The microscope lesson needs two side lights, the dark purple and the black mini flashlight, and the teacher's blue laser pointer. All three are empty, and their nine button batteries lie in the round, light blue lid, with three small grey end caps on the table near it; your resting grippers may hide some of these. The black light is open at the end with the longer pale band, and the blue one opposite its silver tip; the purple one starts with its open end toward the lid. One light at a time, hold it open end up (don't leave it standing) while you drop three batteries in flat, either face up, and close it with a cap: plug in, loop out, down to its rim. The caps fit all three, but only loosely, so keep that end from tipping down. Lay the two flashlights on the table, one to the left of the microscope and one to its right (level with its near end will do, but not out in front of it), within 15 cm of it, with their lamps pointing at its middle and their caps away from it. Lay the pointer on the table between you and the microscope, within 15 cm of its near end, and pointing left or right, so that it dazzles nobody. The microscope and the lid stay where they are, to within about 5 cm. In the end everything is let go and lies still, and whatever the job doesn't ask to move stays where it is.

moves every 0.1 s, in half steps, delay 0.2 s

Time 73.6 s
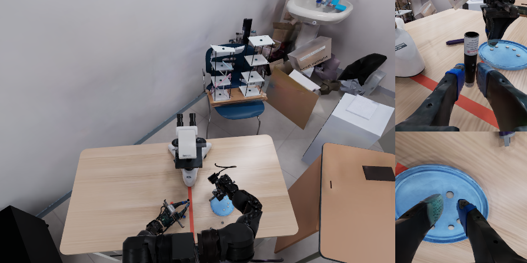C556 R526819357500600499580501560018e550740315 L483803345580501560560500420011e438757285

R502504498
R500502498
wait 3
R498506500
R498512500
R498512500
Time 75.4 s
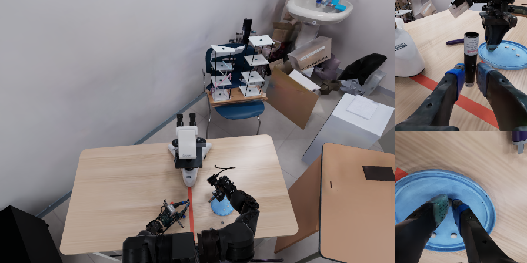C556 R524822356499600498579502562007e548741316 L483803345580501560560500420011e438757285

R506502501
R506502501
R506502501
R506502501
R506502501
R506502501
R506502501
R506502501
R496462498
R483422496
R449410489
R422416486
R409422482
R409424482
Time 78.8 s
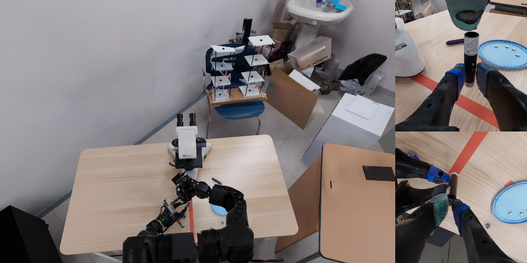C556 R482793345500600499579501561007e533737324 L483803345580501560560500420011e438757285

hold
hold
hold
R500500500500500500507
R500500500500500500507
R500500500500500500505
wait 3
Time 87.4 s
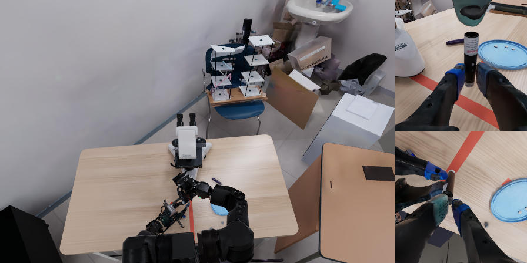C556 R483792345500600500579500561008e534737324 L483803345580501560560500420011e438757285

hold
hold
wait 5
R498500500500500500507
R498500500500500500507
R500500500500500500505
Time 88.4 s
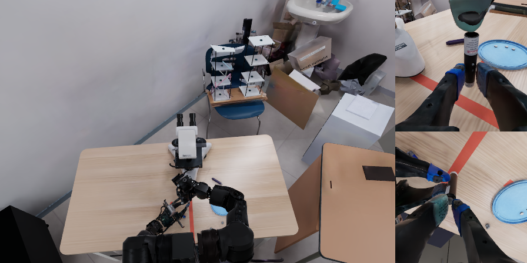C556 R482793345500600500579500561008e533737324 L483803345580501560560500420011e438757285

hold
hold
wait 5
R529502491500500500507
R556504480500500500507
R568506477
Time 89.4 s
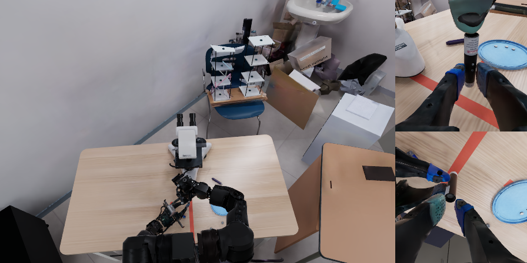C556 R482793345500600500579501562015e535737323 L483803345580501560560500420011e438757285

R552516464
R541526453
R542532443
R530522461
R528522463
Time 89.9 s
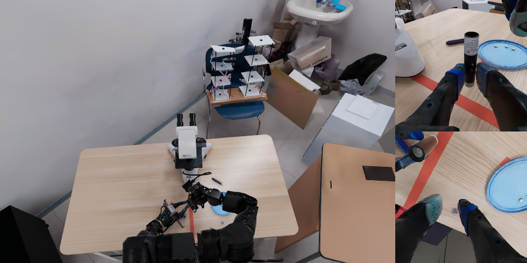C556 R495797337500600500579500561020e547739318 L483803345580501560560500420011e438757285

R534526458e531516454
R546534441e540518441
R528522459
R523520467
R525522471
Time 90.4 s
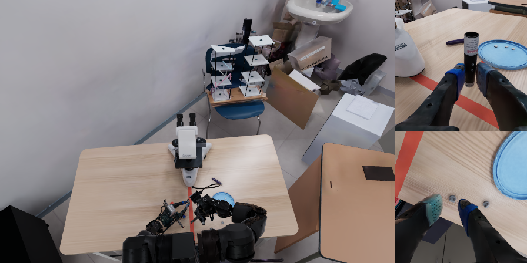C556 R504804326501600499579500561020e556742308 L483803345580501560560500420011e438757285

R532526460
R527522467e516508458
R519516474e510510461
R510518483
R505518493
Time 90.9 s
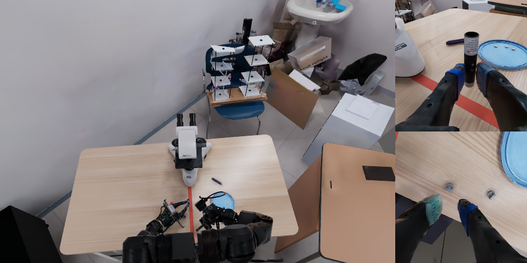C556 R510809319500600500579500561020e560743301 L483803345580501560560500420011e438757285

R504518500
R504516500
R500516500
R500516498
R500514498e492512485
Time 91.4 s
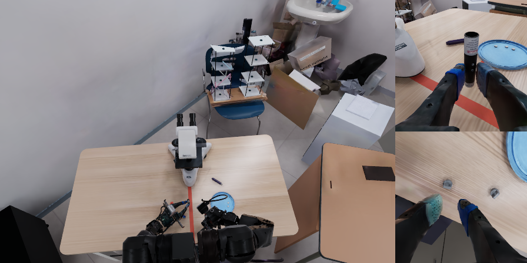C556 R512813318500600499579500561020e561744298 L483803345580501560560500420011e438757285

R500508498e495510487
R500504498
hold
hold
hold
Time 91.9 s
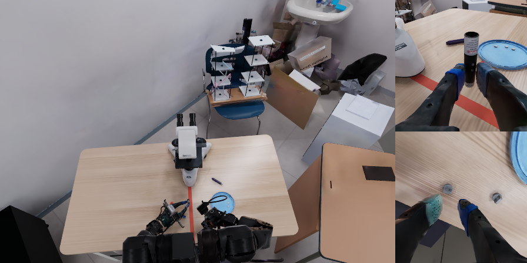C556 R511815318500600500579500561020e560745296 L483803345580501560560500420011e438757285

hold
R498510496
R495518494
R493520495
R496512498
R498510498
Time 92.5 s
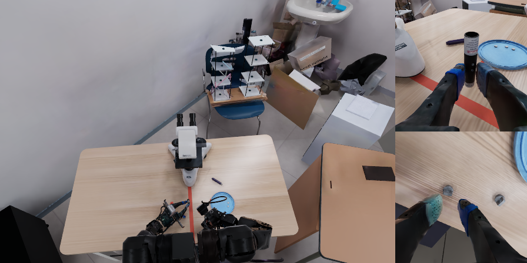C556 R511817317500600499580501561020e559746295 L483803345580501560560500420011e438757285

R498514498
R498512496
R500512496
R500514498
R500512498
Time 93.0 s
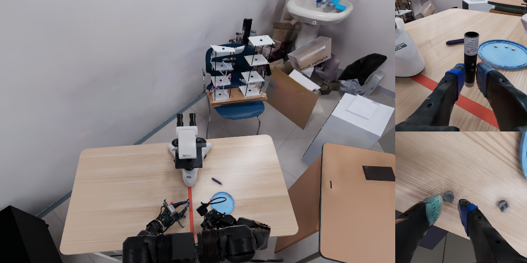C556 R511820317500600499580501560020e557747295 L483803345580501560560500420011e438757285

R500506498
Re495506492
R498502498498498500479e495506492
R498500498498500500479
R500500502500500500489
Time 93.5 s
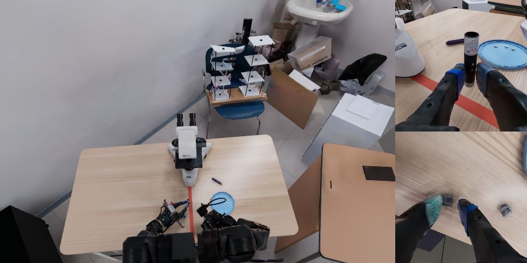C556 R511822317500600500579501561015e557748294 L483803345580501560560500420011e438757285

R500500502500500500489
R500500502500500500489
hold
hold
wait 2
R498456502509500505490
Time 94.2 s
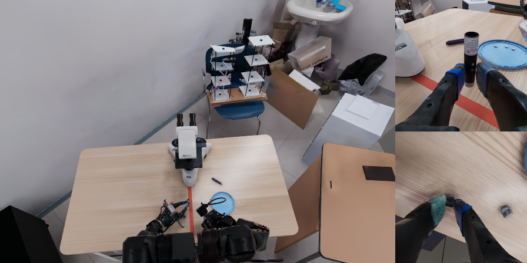C556 R510822317499600499579501561011e557747294 L483803345580501560560500420011e438757285

R497412506517500512490
R480402536522500518490
R466414562522500518490
R457426581522500518490
R453430590524500518490e482506522
R453434588522500518490e477508525
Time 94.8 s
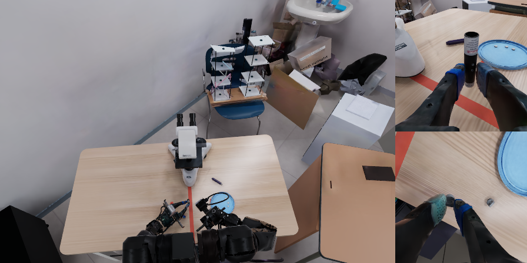C556 R507805324490599512579501561011e562744295 L483803345580501560560500420011e438757285

R449434588522500518490
R447450568518500514490
R444468544511500511490
R453482527507500505490
R466488522506500503490
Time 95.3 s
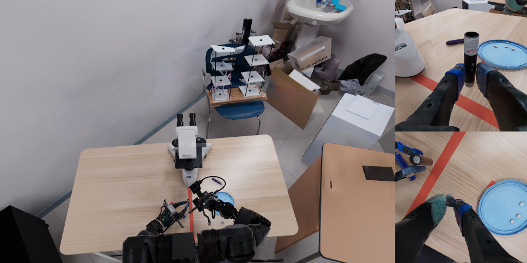C556 R495790343477593528579501561011e556745301 L483803345580501560560500420011e438757285

R471498509
R476506501
R476506499
R482506500
R484504502
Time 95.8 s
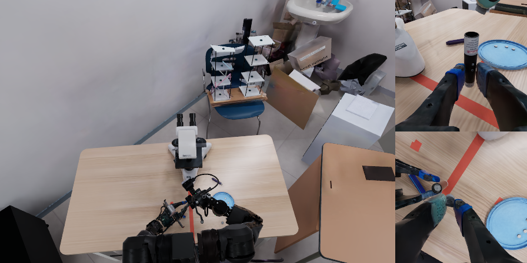C556 R487789345475592530579501562011e550747304 L483803345580501560560500420011e438757285

R490502501
R490504501
R490506501
R486508502
R490506501
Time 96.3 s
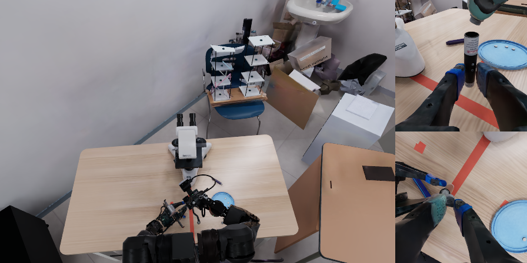C556 R484791345475592530579501562011e547748305 L483803345580501560560500420011e438757285

R496502500
hold
hold
hold
hold
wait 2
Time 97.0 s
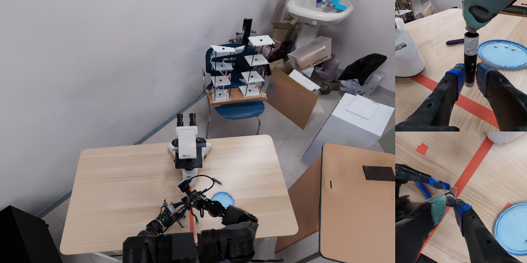C556 R483792345475592530579501562011e546749305 L483803345580501560560500420011e438757285

R500500502
R498498504
R498504504
R500508502
R502510498
R504508496
R503506492
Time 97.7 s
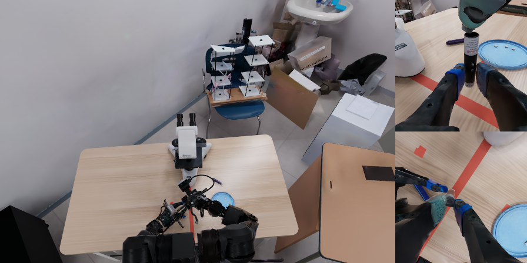C556 R483792346475591532579501561011e546749305 L483803345580501560560500420011e438757285

R501506490
R503506490
R505506491
R505506491496500496490e495506492
R505506491493500493490e490504497
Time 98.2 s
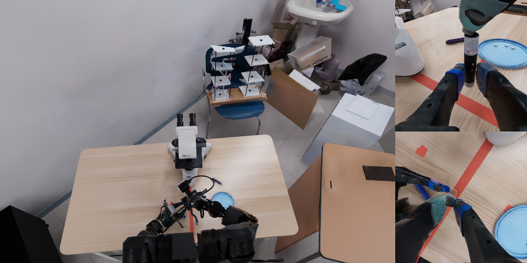C556 R482793345474591532579501561011e545749305 L483804345580501560560500420011e438757285

R506504495482502486490
R506504499474502481490
R502502502470500479490
R500502504469500477490
R501502506471502477490
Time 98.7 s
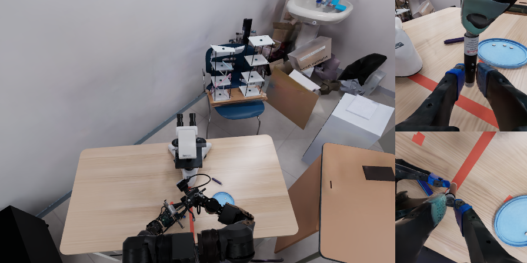C556 R483793344483596521579501561011e541748308 L484804344580501559559501419011e438757285

R499502508471502477490e463452566
R501502506482500486490e481460548
R505498506495500492490
R504500502 L502502498
L502502500
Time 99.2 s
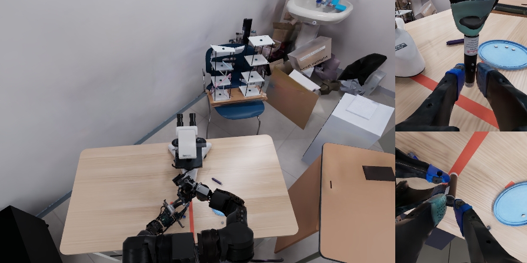C556 R482794345498600500579502561011e533742320 L483803345580501560560500420011e438757285

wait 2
R500500502500500500514
R500500502500500500510
R500500500500500500508
R500500500
hold
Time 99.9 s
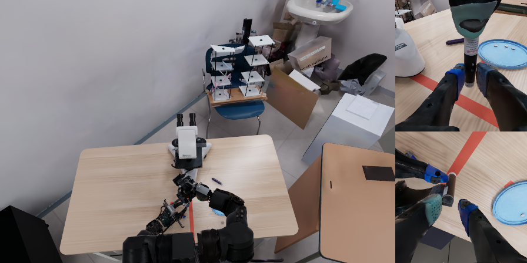C556 R483794345499600500579501561021e533742320 L483803345580501560560501420011e438757285

hold
R498506500
R498512500498500498500
R498516502
R496512500e497488512
R498506498e501488512
R502500504
R504502504500500498479
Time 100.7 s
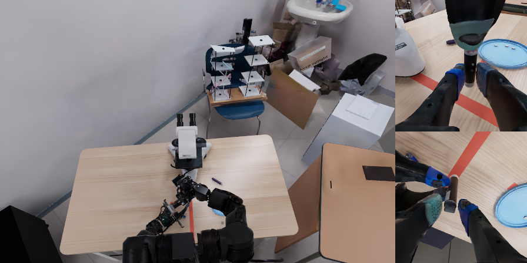C556 R482796345499600499579502561021e532741320 L483803345580501560560501420011e438757285

R502502502500500498479
R502502500500500500488
R502500500500500500488
R500500500500500500488
hold
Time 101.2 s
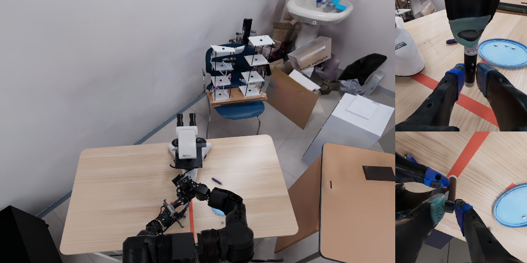C556 R482796345500600499579501561012e532740321 L483804345580501560560500420011e438757285

hold
hold
hold
L500500500500500500515
L500500500500500498515
L500500500500500500512
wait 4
